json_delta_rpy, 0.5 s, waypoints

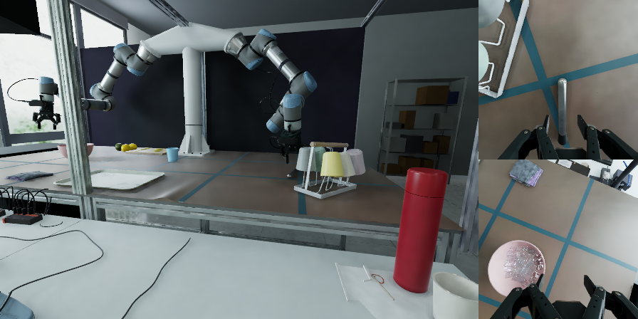R 499 -789 202, 11 -2 -99, 34 -94 5, 87. L 539 766 66, -25 7 -96, -29 -96 0, 63. Camera 1677 753 282, -96 -22 -18, -22 97 0

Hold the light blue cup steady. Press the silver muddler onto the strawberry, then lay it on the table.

{"right": {"position": {"x": 70.9, "y": 210.9, "z": -64.7}, "rotation": {"roll": -2.2, "pitch": -7.8, "yaw": 26.5}}, "left": {"position": {"x": -0.1, "y": 0.1, "z": -0.1}, "grip": 0.71}}
